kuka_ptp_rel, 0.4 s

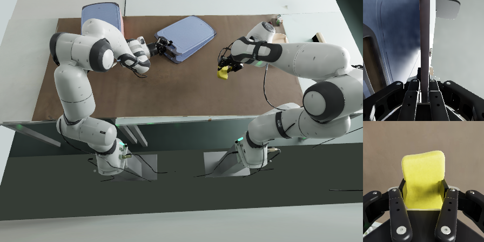R joints 23 -25 -10 -158 24 140 6, 375 -255 103, 5 36 -93, -14 -92 -37, 51. L joints -21 24 -4 -122 -133 125 65, 612 44 73, 51 -84 -17, 12 -13 99, 8. Camera -289 23 1041, 36 -2 -93, -4 -100 1

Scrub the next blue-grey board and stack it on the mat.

R: PTP_REL {A1 -0.06, A2 0.01, A3 -0.03, A4 0.02, A5 -0.10, A6 -0.06, A7 0.00}
R: GRIP(11.5)
L: PTP_REL {A1 -0.03, A2 -0.08, A3 0.03, A4 -0.08, A5 0.04, A6 0.00, A7 -0.04}
L: GRIP(0.0)
